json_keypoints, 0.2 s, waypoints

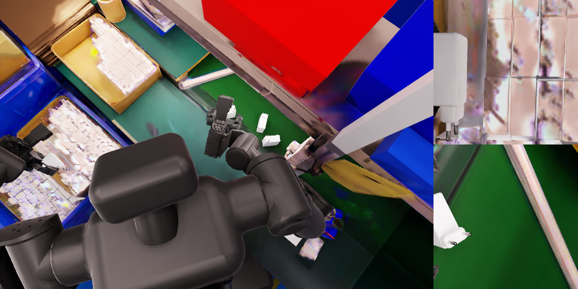R 352 -238 90, 60 -33 -73, -49 -87 -1, 85. L 339 475 50, -1 0 -100, -83 -56 0, 63. Camera 2 -98 1056, 24 -7 -97, -26 -97 0
{"right": {"points": [280.8, -198.5, 178.2, 377.9, -192.0, 90.4, 326.7, -283.7, 89.8]}, "left": {"points": [339.7, 474.8, 170.1, 304.6, 451.7, 50.2, 373.2, 498.3, 49.9]}}

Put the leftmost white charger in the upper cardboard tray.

{"right": {"points": [279.6, -198.9, 177.1, 376.4, -192.7, 89.4, 325.4, -283.8, 88.7]}, "left": {"points": [340.4, 473.8, 140.5, 310.6, 454.8, 20.7, 368.3, 494.0, 20.4]}}
